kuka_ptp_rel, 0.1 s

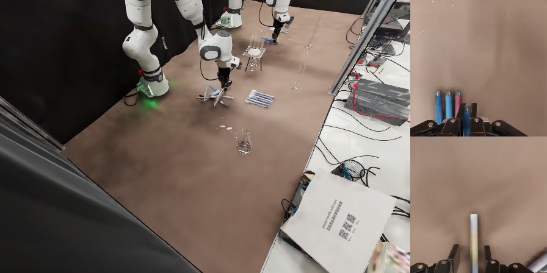R joints 16 17 13 -147 -12 165 -27, 379 -294 23, 0 0 -100, 91 -42 0, 31. L joints -16 17 -3 -142 5 159 -25, 451 374 37, 1 0 -100, 4 -100 0, 9. Camera 886 -1148 840, -38 45 -81, 82 56 -8

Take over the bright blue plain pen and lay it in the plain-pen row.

R: PTP_REL {A1 0.14, A2 0.01, A3 -0.15, A4 -0.01, A5 -0.08, A6 0.10, A7 0.06}
R: GRIP(0.0)
L: PTP_REL {A1 0.28, A2 0.04, A3 -0.22, A4 0.11, A5 -0.33, A6 -0.25, A7 0.41}
L: GRIP(22.3)
